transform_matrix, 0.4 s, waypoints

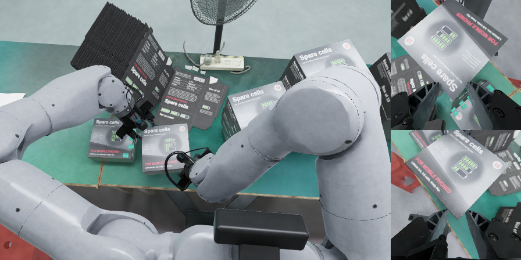R 232 116 140, 28 29 -91, 80 -59 6, 31. L 338 264 138, -15 -33 -93, -81 59 -8, 46. Camera 70 79 960, 33 3 -94, 8 -100 0
right matrix: 0.525 0.803 0.284 0.232 0.752 -0.593 0.287 0.116 0.399 0.063 -0.915 0.140; gripper: 0.031
left matrix: -0.572 -0.806 -0.153 0.338 -0.738 0.587 -0.333 0.264 0.358 -0.077 -0.930 0.138; gripper: 0.046

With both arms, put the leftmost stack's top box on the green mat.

right matrix: 0.534 0.799 0.277 0.218 0.743 -0.600 0.297 0.112 0.404 0.047 -0.914 0.080; gripper: 0.027
left matrix: -0.583 -0.795 -0.168 0.322 -0.724 0.602 -0.338 0.253 0.370 -0.075 -0.926 0.078; gripper: 0.043
